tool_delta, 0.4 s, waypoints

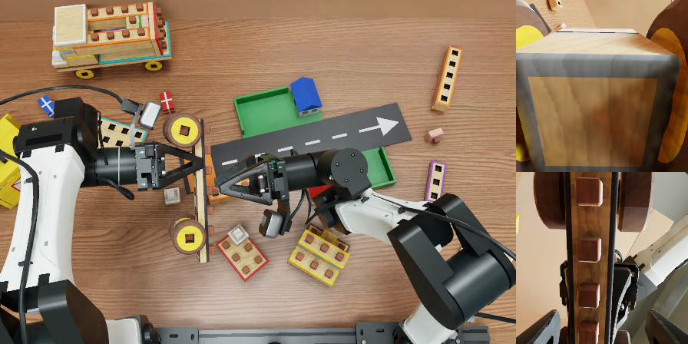R -50 646 211, -97 -14 -22, 23 -86 -46, 56. L -96 628 242, 96 24 15, 28 -86 -43, 31. Camera 899, 0 94 34, 100 0 0

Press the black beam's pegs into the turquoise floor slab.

R501495491502498504501 L508501492497502501469
